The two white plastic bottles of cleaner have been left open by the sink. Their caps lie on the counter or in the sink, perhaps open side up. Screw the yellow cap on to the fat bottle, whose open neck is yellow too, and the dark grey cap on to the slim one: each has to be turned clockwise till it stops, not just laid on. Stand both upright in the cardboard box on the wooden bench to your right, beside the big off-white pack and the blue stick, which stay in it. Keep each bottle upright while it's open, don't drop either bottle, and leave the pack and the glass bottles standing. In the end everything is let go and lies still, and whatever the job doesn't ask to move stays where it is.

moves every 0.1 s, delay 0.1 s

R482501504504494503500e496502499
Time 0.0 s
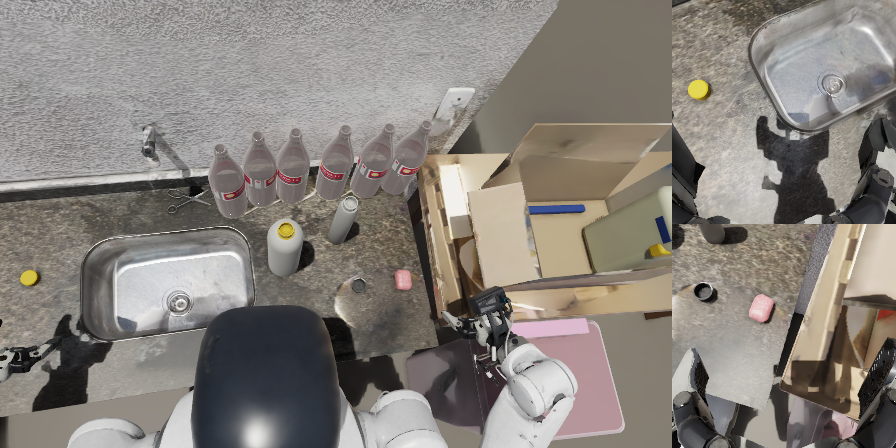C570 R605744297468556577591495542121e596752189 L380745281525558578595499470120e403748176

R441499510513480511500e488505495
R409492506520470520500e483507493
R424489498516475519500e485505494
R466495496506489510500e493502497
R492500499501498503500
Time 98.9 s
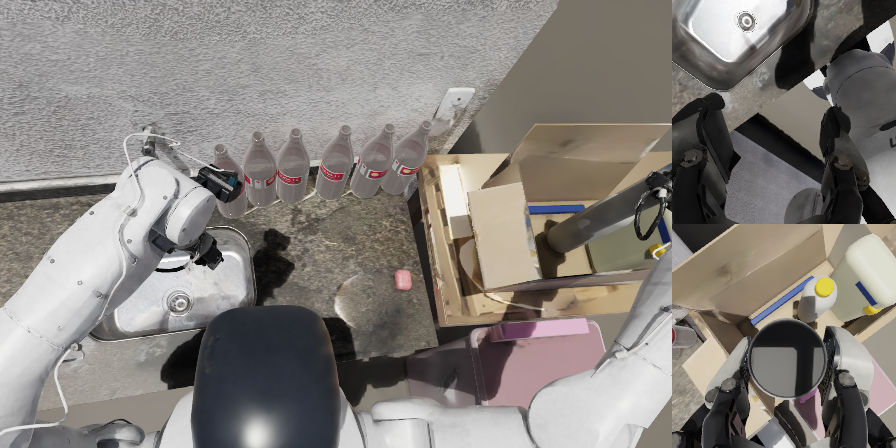C570 R667661330539570559584498446051e603651235 L465697305501600501585500448065e420634240

R541621494497497503490e543548473
R510625513499490503490e540554480
R481611529502486503490e532552486
R464584534503485503490e523544494
R468549526503489502490e513529498
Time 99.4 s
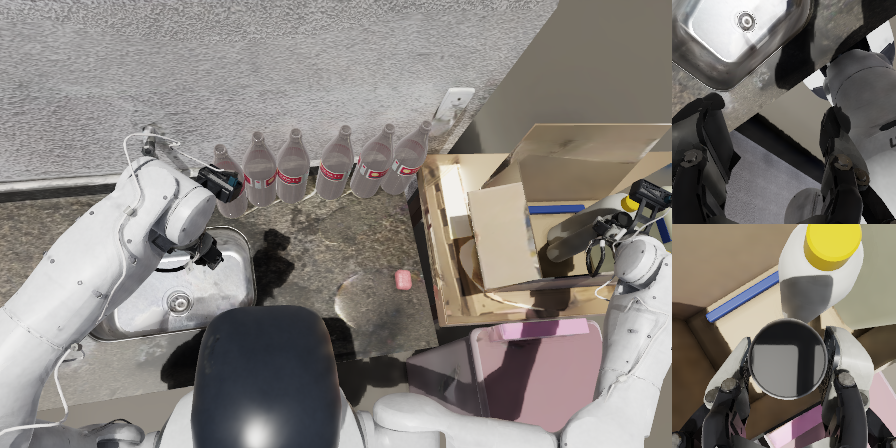C570 R677717334531572562590498457051e621672226 L465697305501600501585500448065e420634240

R485517512503495501490e505512499
R497500504
R499498502
R499498502
R499498502
R499498502
R499498501
R499499501
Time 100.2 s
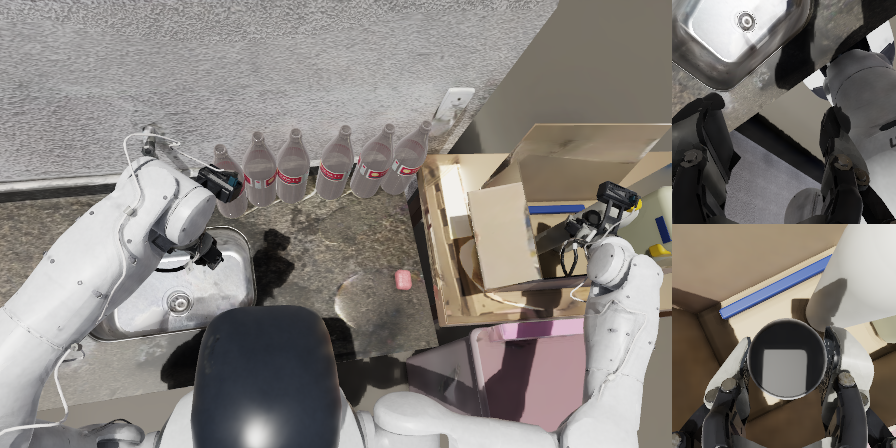C570 R672726339526571566593500463051e624679225 L465697305501600501585500448065e420634240

hold
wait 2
R500502500
R500503500
R500505500
R500505500
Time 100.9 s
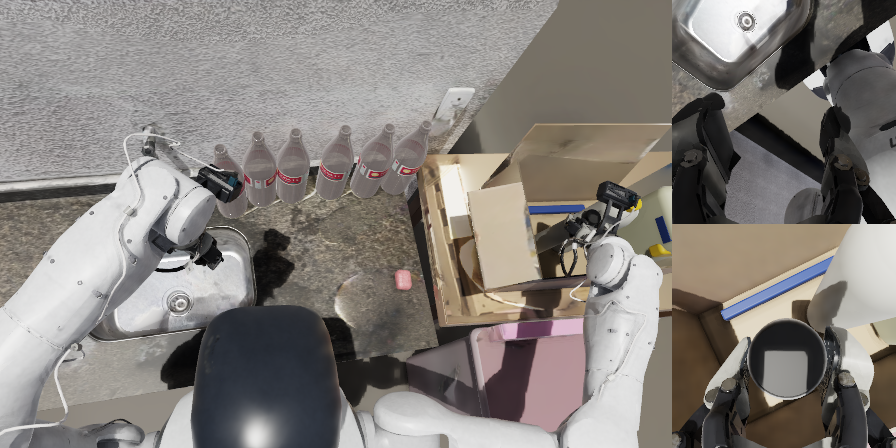C570 R671726339526571566593500464051e624679225 L465697305501600501585500448065e420634240

R500505499
R501505499
R501505500
R500505500
R501505499
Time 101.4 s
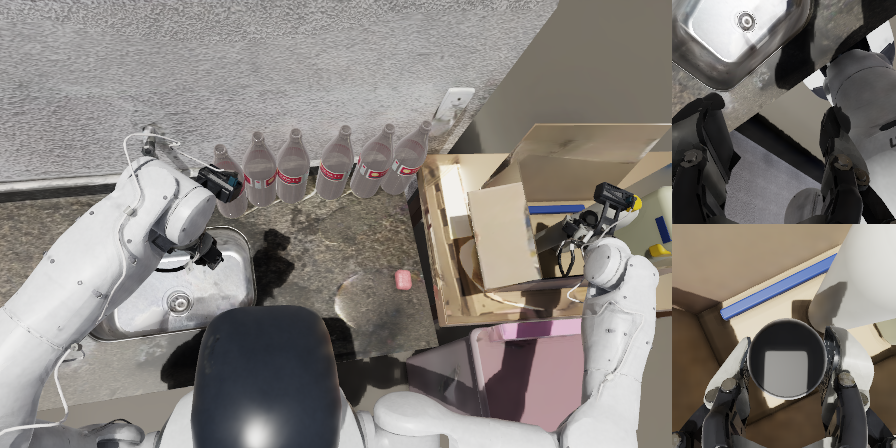C570 R671728339526570566593500464051e624679225 L465697305501600501585500448065e420634240

R501505499
R500505500
R500505500
R500505499
R501505499
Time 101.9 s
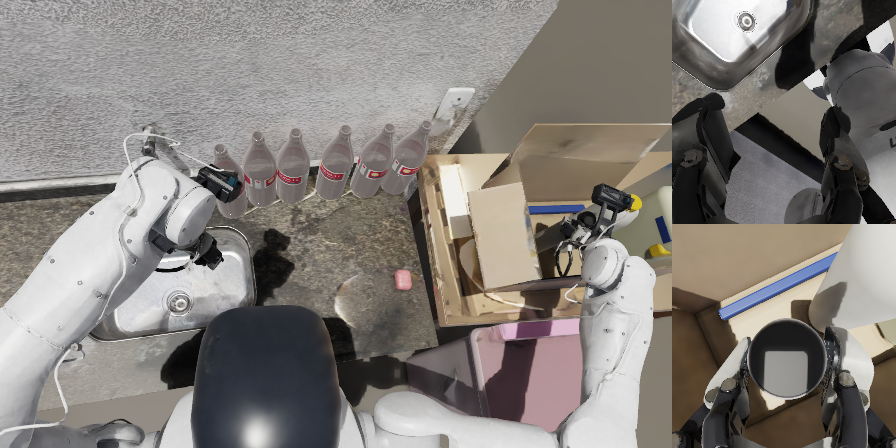C570 R671729339526570566593500464051e624680225 L465697305501600501585500448065e420634240

R500507499
R500508499
R500509498
R500510498
R500500500500500500490
